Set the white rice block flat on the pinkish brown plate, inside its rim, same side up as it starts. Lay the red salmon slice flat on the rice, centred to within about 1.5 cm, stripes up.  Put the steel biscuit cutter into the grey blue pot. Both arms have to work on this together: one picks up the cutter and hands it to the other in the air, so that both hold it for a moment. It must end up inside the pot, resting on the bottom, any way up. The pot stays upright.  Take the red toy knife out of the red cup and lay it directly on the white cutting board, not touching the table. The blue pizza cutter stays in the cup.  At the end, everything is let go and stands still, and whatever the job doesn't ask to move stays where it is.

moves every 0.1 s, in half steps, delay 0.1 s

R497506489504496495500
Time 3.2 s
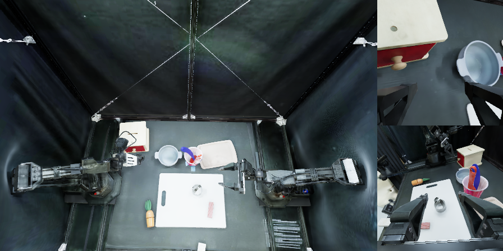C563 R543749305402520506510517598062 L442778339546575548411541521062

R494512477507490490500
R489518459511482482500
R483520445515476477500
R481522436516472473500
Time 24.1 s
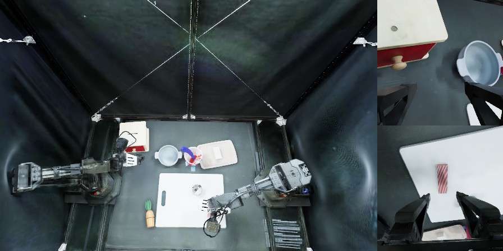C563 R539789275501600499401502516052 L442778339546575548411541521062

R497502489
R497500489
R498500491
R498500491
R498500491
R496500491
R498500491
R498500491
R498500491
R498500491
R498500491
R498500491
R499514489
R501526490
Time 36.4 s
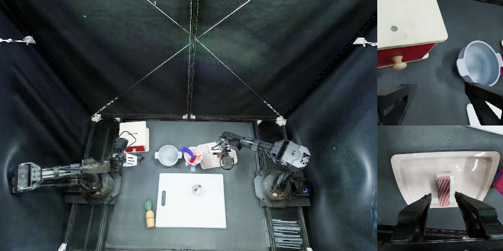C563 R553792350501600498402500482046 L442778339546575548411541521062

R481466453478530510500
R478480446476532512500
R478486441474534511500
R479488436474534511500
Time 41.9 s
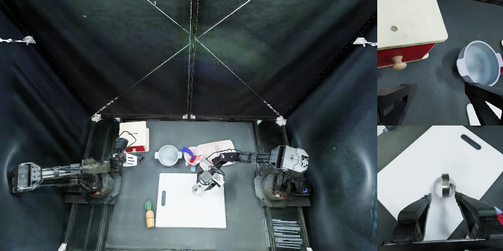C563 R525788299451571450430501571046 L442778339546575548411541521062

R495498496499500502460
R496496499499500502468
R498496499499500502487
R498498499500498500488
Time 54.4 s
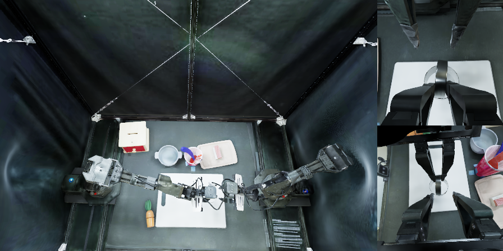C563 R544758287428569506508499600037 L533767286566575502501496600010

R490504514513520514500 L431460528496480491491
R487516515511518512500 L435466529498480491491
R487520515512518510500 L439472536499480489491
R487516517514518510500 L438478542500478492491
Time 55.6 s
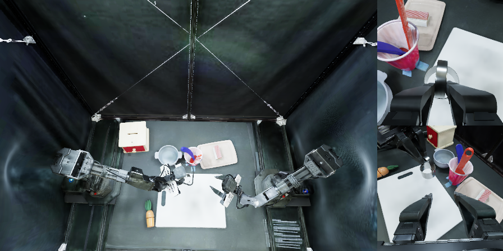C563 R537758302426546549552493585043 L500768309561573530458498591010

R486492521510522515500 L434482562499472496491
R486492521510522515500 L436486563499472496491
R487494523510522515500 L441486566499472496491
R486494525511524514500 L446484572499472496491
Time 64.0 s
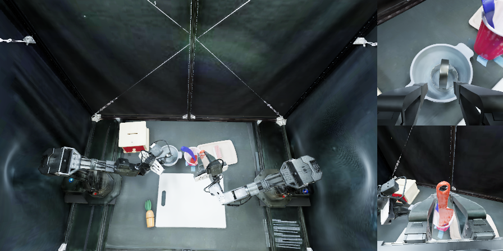C563 R521729327462515591592502538024 L472778337546572553424500565033

R491526460483484480490 L463456477
R489532453480480475490 L457454477
R485538446479476473490 L462456479
R483540443477476472490 L468466482
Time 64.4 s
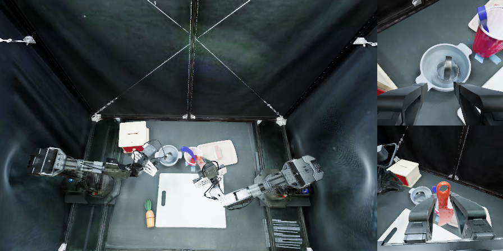C563 R519736321457531585588492547024 L466769334546571553424501565033

R481540442477476472490 L481484488
R481542442475476470490 L490494493
R479544442475474470490 L495500496
R477548443476476468490
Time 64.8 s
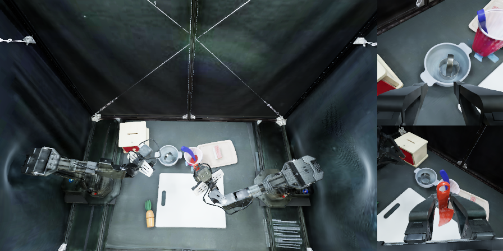C563 R517744313454550573578483561023 L463765332546572553423501564033

R476548447478476469490
R476550447477478470490 L499504498
R477548451475480470490
R477546450475478470490
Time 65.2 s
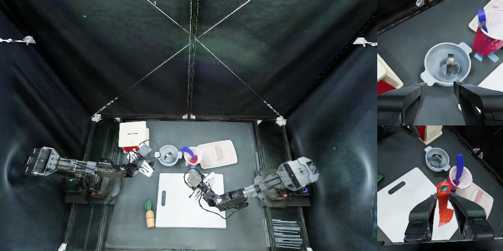C563 R513753305457568559564477574023 L463765332546572553424501564033

R476546453475480470490 L499502496
R475546451475480470490
R477548451475478470490
R477548451475478470490
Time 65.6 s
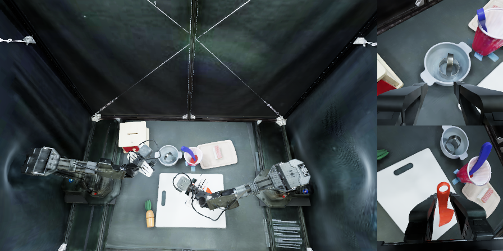C563 R509762297465583543548476584023 L463766332546572553424501565033

R478546454475480470490
R478546454476480468490
R479546456476480468490
R478544454475480470490
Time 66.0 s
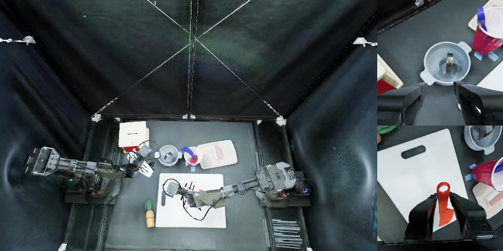C563 R505771291480594528531479593023 L463766332546572553424501565033

R479546456475480470490
R477546458475480470490
R479546456475480470490
R482542461477480472490
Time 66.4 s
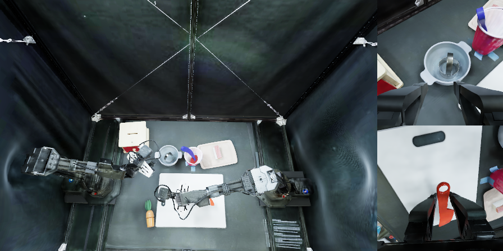C563 R501782285497599514515487598023 L463766332546572553424501565033

R488524469482486482490
R491518474484488485490
R490514476485488487490
R492514477487490488490
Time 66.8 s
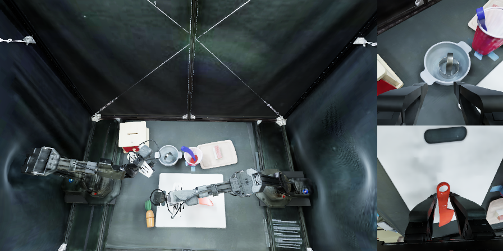C563 R500789282510599505505494600023 L463766332546572552424501565033

R493504481490492493490
R494500484492496498490
R494498486494496500490
R494500486495496503490
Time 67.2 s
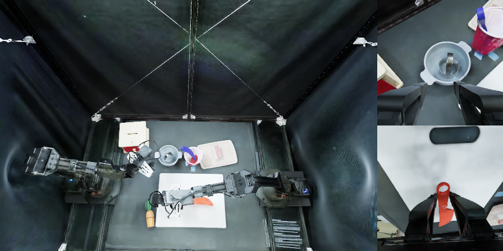C563 R499793281516599502502498600023 L463766332546572553424501565033

R494500486495498503490
R496500486
R494500486
R496494486
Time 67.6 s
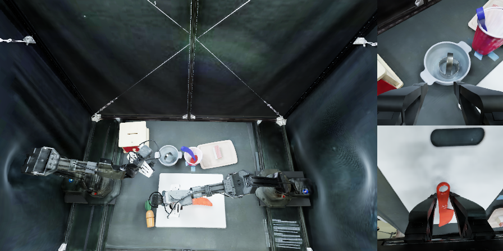C563 R499795281517599501501498600023 L463766332546572553424501565033

R495490488
R496486484
R496484486
R497484489
R497484489
R498484487
R498484487
R496484486
R497484489
R498486487
R496484486
R498484487
R498486487
R497484489
R498484487
R495494480494496505490
R493502475492494506490
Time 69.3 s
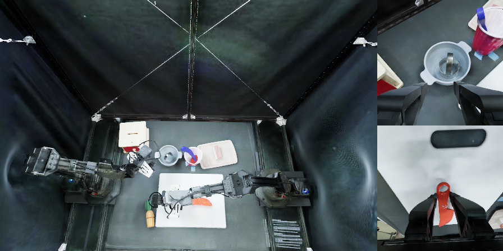C563 R498796280517599501501499600023 L463766332546572553424501565033

R497508476493496504490
R500512477495496503490
R504506480
R505498483
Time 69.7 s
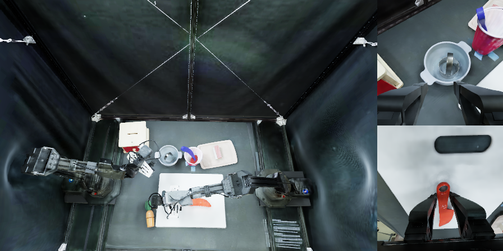C563 R497799280515599499501500600023 L463766332546572553424501565034

R503492482498496501520
R503490482498498501520
R503490482498496501516
R503490482
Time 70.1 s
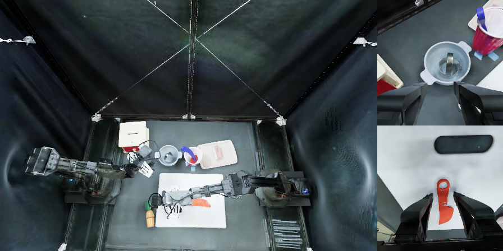C563 R497800280515599500501500600041 L463766332546572553424501565034

R503490482
R503490482
R503490482
R503470482
R503448488
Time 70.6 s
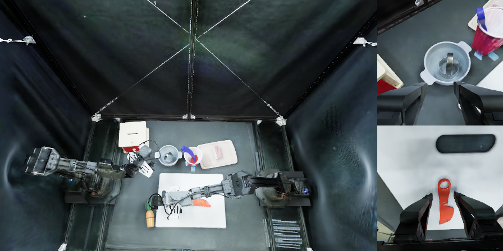C563 R498800279515599499500501600042 L463766332546572553424501565034

R516424496
R526406503496500507500
R548402508496500507500
R566410511
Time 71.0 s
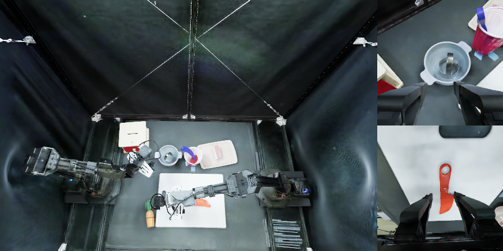C563 R502790278516599499499501600042 L463766332546572553424501565034

R567420513
R562430516
R549444512
R538454511
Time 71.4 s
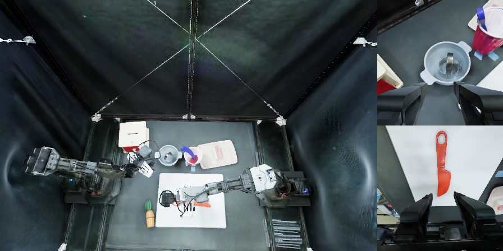C563 R514778280515599498499502600042 L463766332546572553424501565034

R521472508
R509484505
R503490503
R501492502
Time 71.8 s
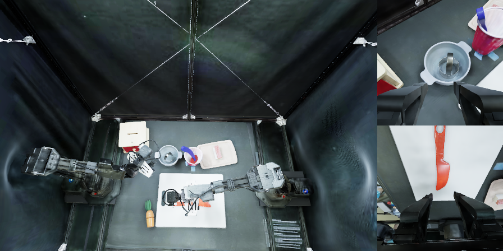C563 R517775281515599498498502600042 L463766332546572553424501565034

R499492502
R497490503
R499490504
R499490504
R499490502
R499490502
R499492502
R499490504
R499490504
R499494504
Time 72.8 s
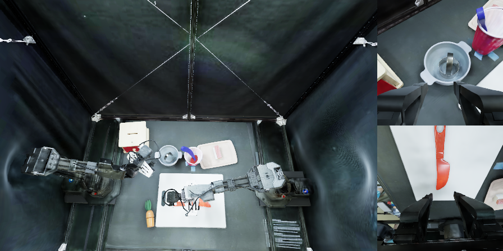C563 R518774281515599498498502600042 L463766332546572553424501565034

R499494502
R499496502
R499496502
hold
hold
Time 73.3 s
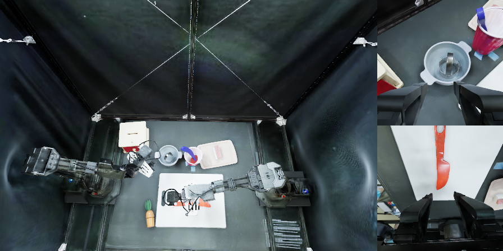C563 R517774281514599498499502600042 L463766332546572553424501565034

hold
hold
hold
hold
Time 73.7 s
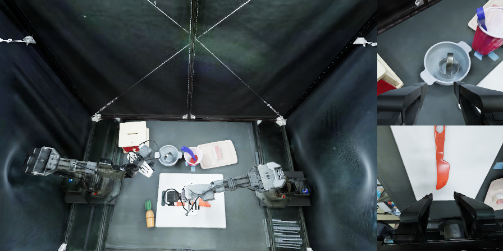C563 R517774281514599498499502600042 L463766332546572553424501565034

hold
hold
hold
hold
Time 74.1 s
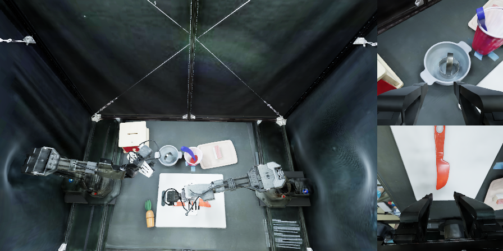C563 R517774281514599498499502600042 L463766332546572553424501565034

hold
hold
hold
hold
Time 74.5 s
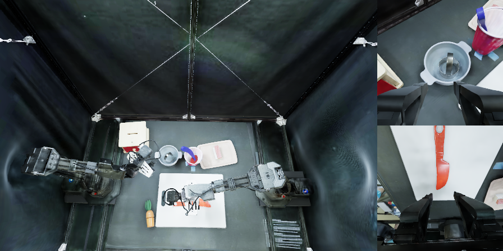C563 R517774281514599498499502600042 L463766332546572553424501565034

done
